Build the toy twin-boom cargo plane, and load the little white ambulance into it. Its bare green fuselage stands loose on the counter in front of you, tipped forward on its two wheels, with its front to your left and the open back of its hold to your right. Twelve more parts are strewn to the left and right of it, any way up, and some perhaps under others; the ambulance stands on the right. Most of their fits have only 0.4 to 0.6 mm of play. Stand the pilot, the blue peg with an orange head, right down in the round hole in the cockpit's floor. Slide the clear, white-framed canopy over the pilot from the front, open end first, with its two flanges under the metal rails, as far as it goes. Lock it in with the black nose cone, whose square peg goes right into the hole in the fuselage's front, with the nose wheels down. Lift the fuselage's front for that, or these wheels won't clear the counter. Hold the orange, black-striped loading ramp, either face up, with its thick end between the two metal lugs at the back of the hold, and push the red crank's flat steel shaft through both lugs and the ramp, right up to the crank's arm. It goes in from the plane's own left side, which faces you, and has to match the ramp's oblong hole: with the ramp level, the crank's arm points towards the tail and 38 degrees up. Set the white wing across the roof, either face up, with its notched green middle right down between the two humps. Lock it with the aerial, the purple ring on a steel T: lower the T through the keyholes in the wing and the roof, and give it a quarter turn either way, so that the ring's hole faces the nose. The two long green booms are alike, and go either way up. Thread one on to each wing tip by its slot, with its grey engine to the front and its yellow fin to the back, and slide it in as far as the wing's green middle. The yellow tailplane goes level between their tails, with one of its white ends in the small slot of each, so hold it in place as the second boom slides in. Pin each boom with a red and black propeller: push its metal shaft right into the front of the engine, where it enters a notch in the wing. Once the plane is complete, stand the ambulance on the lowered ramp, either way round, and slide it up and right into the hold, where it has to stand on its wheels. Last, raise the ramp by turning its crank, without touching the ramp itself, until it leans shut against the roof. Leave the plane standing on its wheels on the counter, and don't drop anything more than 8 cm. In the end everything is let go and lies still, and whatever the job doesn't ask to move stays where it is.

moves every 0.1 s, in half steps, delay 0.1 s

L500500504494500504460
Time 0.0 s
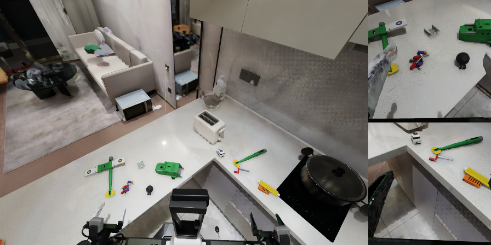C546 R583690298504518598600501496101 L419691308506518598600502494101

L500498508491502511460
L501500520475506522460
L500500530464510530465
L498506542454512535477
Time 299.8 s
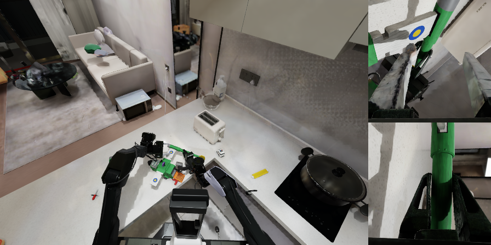C546 R498724403455511589508402516021 L473713399560566546507439579056

R495500488
R493500488
R495498490
R498500496
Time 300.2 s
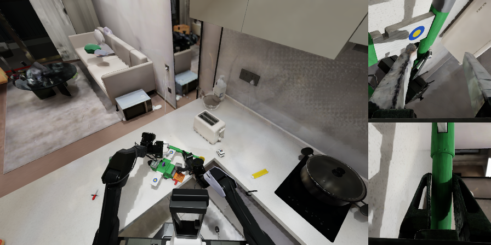C546 R497724402455512589507402517021 L473713399560566546507439579056

hold
hold
hold
R498502496
R496502492498498504490
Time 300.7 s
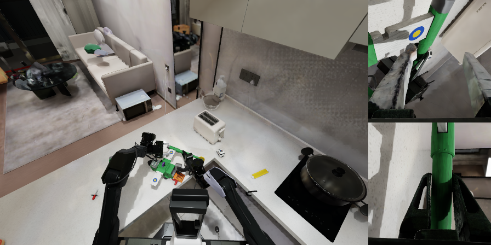C546 R497724401455512589507402517021 L473713399560566546507439579056

R493502486
R493500482
R493500480
R491498481
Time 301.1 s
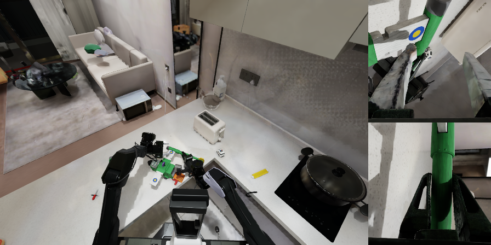C546 R496725399455511589509402517021 L473713399560566546507439579056

R489500481
R485500481
R483500485
R483500487
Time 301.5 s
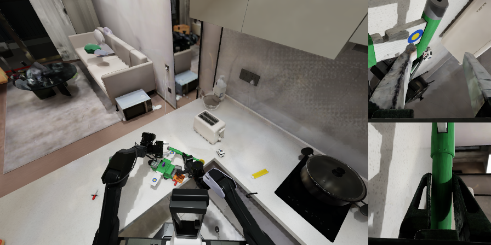C546 R497724398457511590509402517021 L473713399560566546507439579056

R483500489
R483500489
R483500489
R483500489
R485500491
R487500491
R490500493
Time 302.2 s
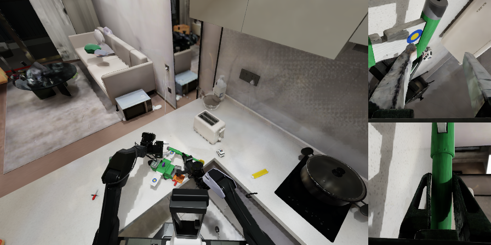C546 R497724397456511589509402517021 L473713399560566546507439579056

R492500494
R496500498
hold
hold
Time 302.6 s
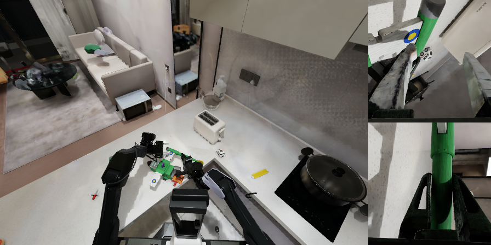C546 R495724396455511589509402517021 L473713399560566546507439579056

hold
R502502500498498500490
R506504500498496500490
R502502492
R499500486
R497500486
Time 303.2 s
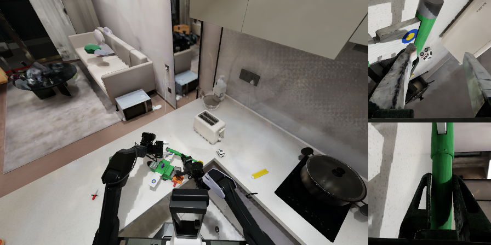C546 R495725395453512587509402518021 L473713399560566546507439579056

R495500488
R496500492
R498502496
R498502496
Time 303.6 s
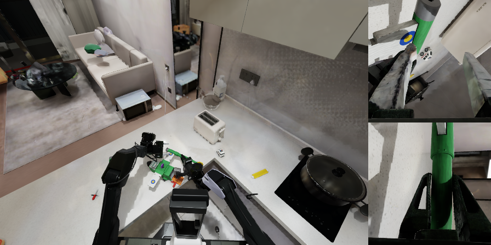C546 R495724394453512588509402518021 L473713399560566546507439579056

hold
hold
hold
hold
R498502498498500500514 L500498500502506506500
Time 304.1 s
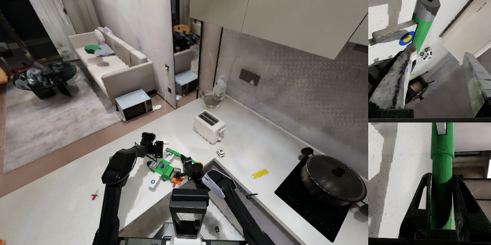C546 R495724394453512588509402518021 L473713399560566546507439579056

R498502500498500500513 L502496500505510510500
R506498496500502500510 L506494506513522521500
R528500502500508498500 L510494505520532531500
R541494490500508498500 L514496507524538535500
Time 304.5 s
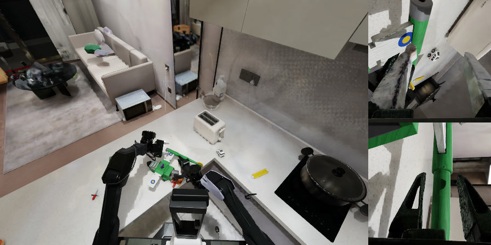C546 R491724390450512585509402519032 L473711399558569544522435573056

R547486475502506500500 L518498505524542537500
R554462471498508498500 L516502505524544539500
R561444474494510498500 L518504505526544539500
R579412483490516497500 L518508505526542539500
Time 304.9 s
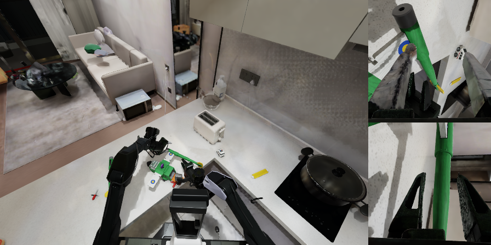C546 R497723383451515586507403522033 L475710400551576541559435547056

R596392490486520495500 L518510505524542539500
R612380493482522493500 L516514505524544539500
R624372495482526495500 L516516505524544539500
R634376492482528493500 L516520505524542541500
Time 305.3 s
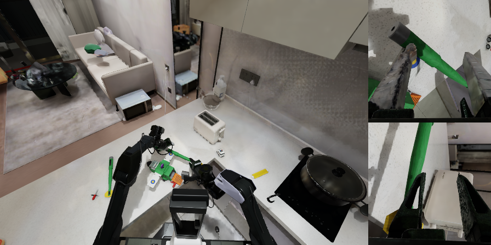C546 R510711377459532586504407536033 L477711402542581542585449513056

R638382490482528493500 L518522505524542539500
R645402485479528491500 L520526503524544539500
R649416483477528491500 L518530503524544539500
R653438481475530491500 L518532503524540537500
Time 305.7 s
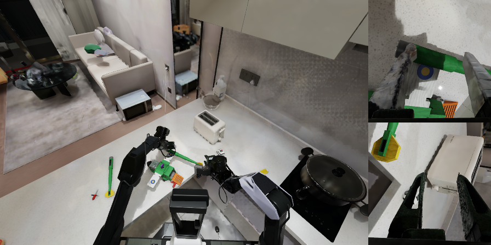C546 R533698372474551582502416554033 L479714403532583546595476477056

R655458481473532490500 L516534501522538535500
R655488479473530488500 L512530497514528525500
R653508477471530486500 L508520498507516516500
R649536475469530484500 L504514498502506508500
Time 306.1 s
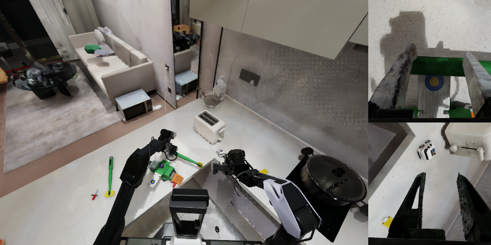C546 R557694366490569572506428570033 L481718404526582551589500455056

R643552475469528486500 L506510498
R629566476473526488500 L504508496
R619576477473524488500 L504506498
R587564483479518491500 L504506498
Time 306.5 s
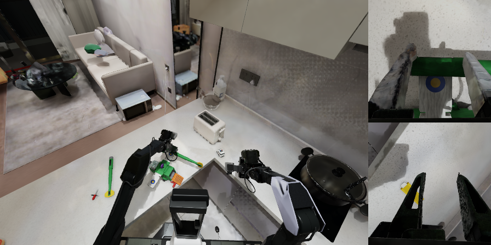C546 R579703361505581559511441580033 L481719404525582551588502453056

R564548490486514495500 L504506498
R538526496494510496500 L504506498
R524512499498506496500 L502504498
R518504499500506496500
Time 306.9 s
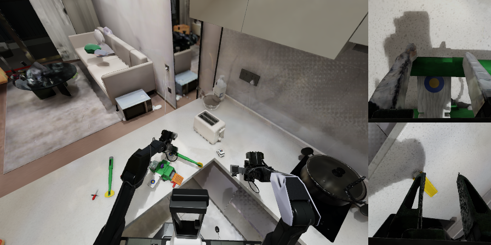C546 R587710359509585552514447584033 L481719404525582551588502453056

R518502499500506498500
R518502499
R518500501
R512500501
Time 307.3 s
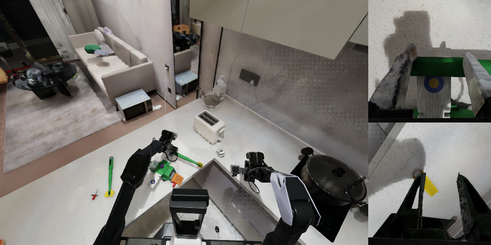C546 R588711359510585552514447584033 L481719404525582551588502453056

R508500500
R504502500
hold
hold
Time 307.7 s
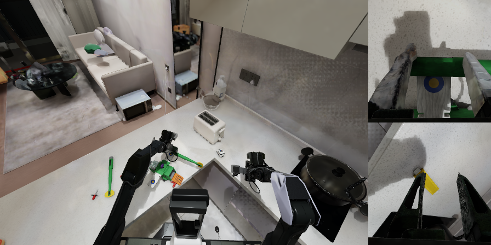C546 R589711359511585552515447584033 L481719404525582551588502453056

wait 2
L500504506502502498500
L501510510
L501522516500502496500
L503532522500502496500
L501532522
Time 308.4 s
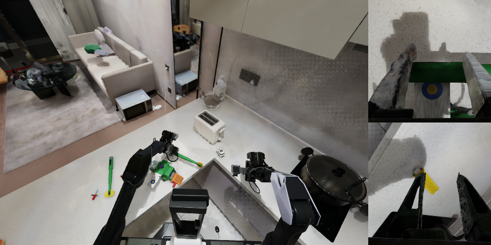C546 R589711359511585552515447584033 L483722405527582551587501452056

L499530516
L496518502
L489510491
L483504479
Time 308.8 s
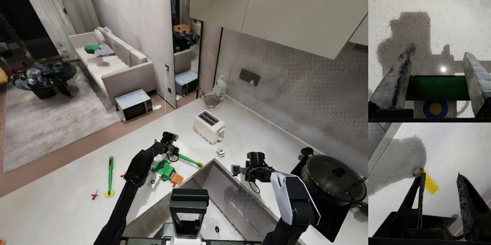C546 R589711359511585552515447584033 L483726408528580552587501452056

L478504471
L476508467
L476516463492500502500
L474520459490500505500
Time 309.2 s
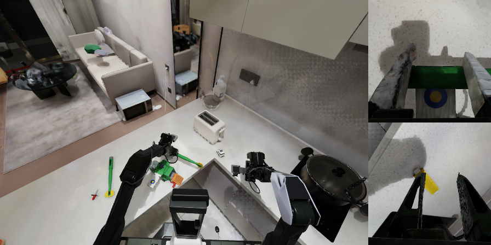C546 R589711359511585552515447584033 L482724405530578556588501452056

L471526456490500505500
L469530454488500505500
L469530456488500505500
L469530456488500507500
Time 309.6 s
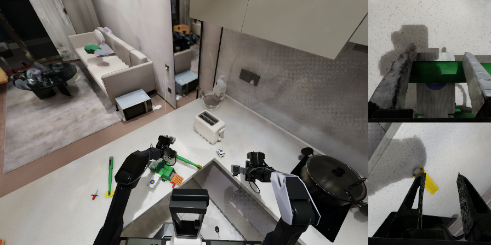C546 R589711359511585552515447584033 L480723400530577556588501452056

L471532456488500507500
L471530456490500507500
L471530456490500507500
L471532456488500507500
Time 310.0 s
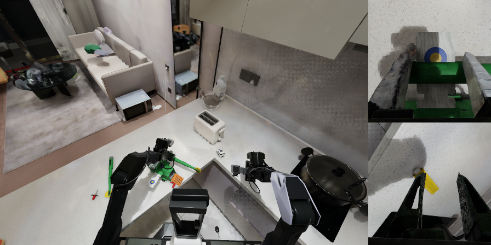C546 R589711359511585552515447584033 L477723395530577556587501452056

L471532456488500507500
L474532459488500507500
L478532465488500507500
L482532475488500505500
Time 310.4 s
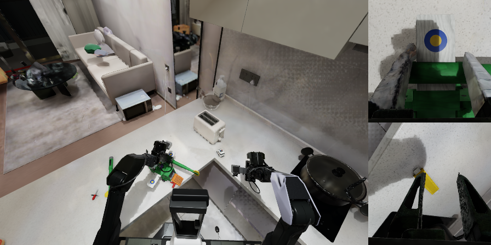C546 R589711359511585552515447584033 L475723392530577557588501452056

L483532477486500507500
L485532479488500507500
L485532481488500507500
L485532481488500505500
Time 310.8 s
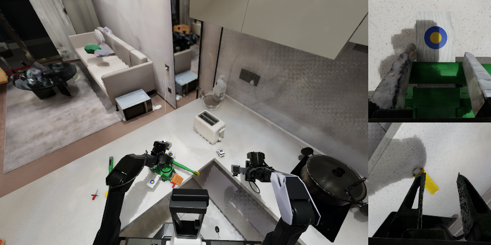C546 R589711359511585552515447584033 L474723391530577556588501452056

L487530483488500505500
L487528483490500507500
L487528483490500507500
L487528483490500507500
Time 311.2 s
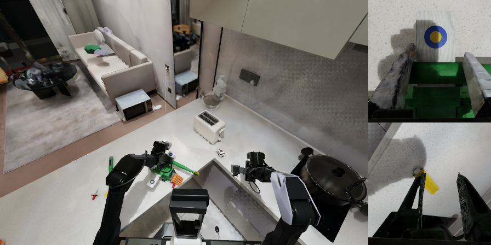C546 R589711359511585552515447584033 L474723391531577556587500451056

L487528485490500507500
L487528485490500507500
L487528485490500507500
L487528485490500507500
L487528485490500507500
L487528485490500507500
L487528485490500507500
L485528481490500507500
L483528477490500507500
L482528475490500507500
L482528473490500507500
L482528475488500507500
L483528477488500507500
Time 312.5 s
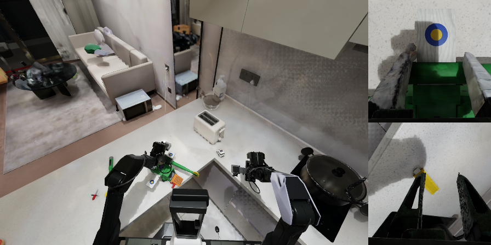C546 R589711359511585552515447584033 L474723390531577556587501451056

L485528479488498507500
L485528479488498507500
L485530479488500507500
L485530479488500507500
L485528479488500507500
L485528479488500507500
L485528479488498507500
L485530479488498507500
L485528479488500507500
L485528479488500507500
L485530481488500507500
L485530479488500507500
L485528479488500507500
L485528481488500507500
L485530481488500507500
L485528479488500507500
L493510490494500502500
L500490500500500500500
L494476492
L489462485
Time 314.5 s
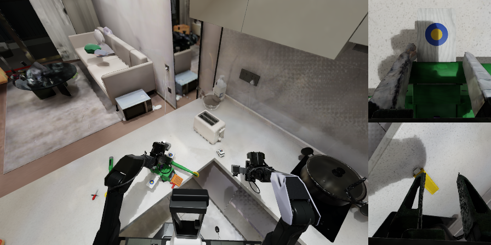C546 R589711359511585552515447584033 L474722389531577556587501451056

L469452484502494504500
L453448489506490504500
L422456507512482507500
L401458522519476509500
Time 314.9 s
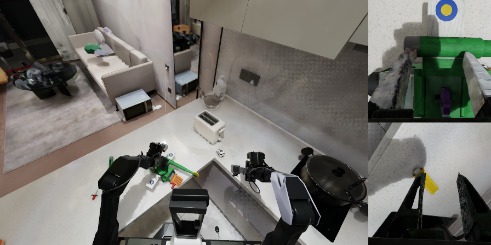C546 R589711359511585552515447584033 L466719384524581554589504455056

L381472523519472513500
L375482519519470515500
L375490515517470515500
L374494511517470515500
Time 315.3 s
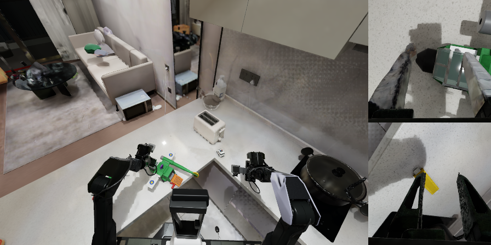C546 R589711359511585552515447584033 L443720385504579561594517472056

L374498507517470517500
L374500503515470517500
L376506497515470517500
L378510495513470517500
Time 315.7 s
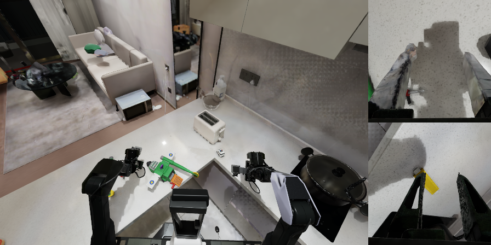C546 R589711359511585552515447584033 L418724384482575564595531491056

L379522487511470517500
L379524487511470519500
L387526483509472517500
L395526482507474516500
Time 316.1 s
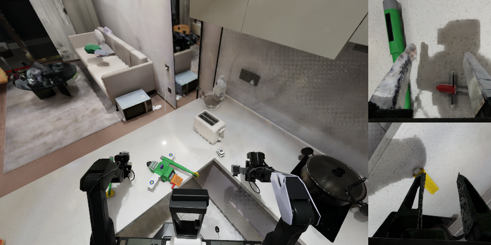C546 R589711359511585552515447584033 L395730379460569560590543511056

L425514492509482512500
L452504501508488508500
L479490509510494505500
L493482516510498503500
